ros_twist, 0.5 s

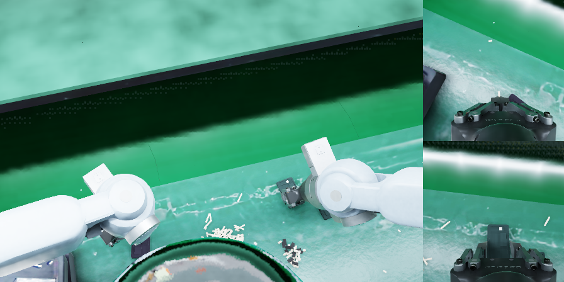R 437 -264 31, 42 7 -91, 18 -98 1, 38. L 414 112 33, 23 13 -97, 47 -88 -1, 1. Camera 14 3 1021, 51 -10 -85, -20 -98 0

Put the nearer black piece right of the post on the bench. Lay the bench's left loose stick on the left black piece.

right_twist: {linear: {x: -0.057, y: 0.053, z: -0.032}, angular: {x: 0.01, y: -0.01, z: -0.15}}
right_gripper: {position: 0.000}
left_twist: {linear: {x: -0.029, y: -0.056, z: -0.023}, angular: {x: 0.00, y: 0.00, z: 0.00}}
left_gripper: {position: 0.000}
